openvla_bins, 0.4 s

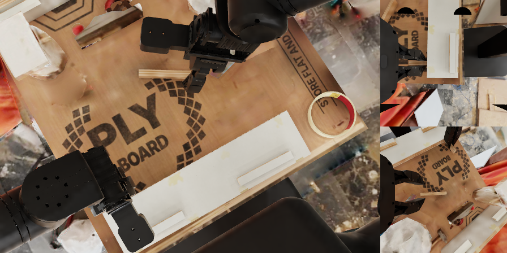R 0 -113 948, -22 16 96, 6 -98 18, 48. L -146 130 967, -3 12 99, -87 48 -8, 15. Camera 1006, 0 -17 -99

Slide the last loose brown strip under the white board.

119 122 130 128 129 125 116 128 128 128 128 128 128 0
